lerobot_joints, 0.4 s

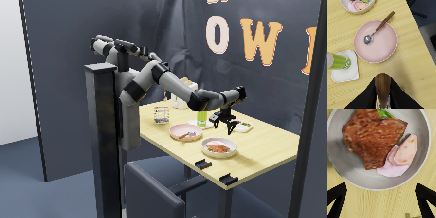R joints -39 54 -27 -87 -46 -87 -65, 470 -279 121, -1 8 -100, -11 99 8, 89. L joints -73 85 -67 -120 34 -5 -67, 398 155 291, -4 -61 -79, -95 26 -15, 15. Torso joints 560. Base. Camera -732 -1449 843, 54 77 -34, 82 -57 0
{"right_j1.pos": -39.4, "right_j2.pos": 54.4, "right_j3.pos": -27.1, "right_j4.pos": -87.4, "right_j5.pos": -45.9, "right_j6.pos": -86.6, "right_j7.pos": -64.8, "right_grip.pos": 99, "left_j1.pos": -73.1, "left_j2.pos": 85.2, "left_j3.pos": -66.6, "left_j4.pos": -119.5, "left_j5.pos": 33.6, "left_j6.pos": -5.0, "left_j7.pos": -67.5, "left_grip.pos": 17, "t1.pos": 560.0, "forward.pos": 0.0, "left.pos": 0.0, "turn_left.pos": 0.0}

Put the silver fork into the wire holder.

{"right_j1.pos": -39.4, "right_j2.pos": 54.4, "right_j3.pos": -27.1, "right_j4.pos": -87.4, "right_j5.pos": -45.9, "right_j6.pos": -86.6, "right_j7.pos": -64.8, "right_grip.pos": 99, "left_j1.pos": -71.2, "left_j2.pos": 84.8, "left_j3.pos": -66.1, "left_j4.pos": -116.6, "left_j5.pos": 36.5, "left_j6.pos": -5.3, "left_j7.pos": -67.5, "left_grip.pos": 0, "t1.pos": 560.0, "forward.pos": 0.0, "left.pos": 0.0, "turn_left.pos": 0.0}
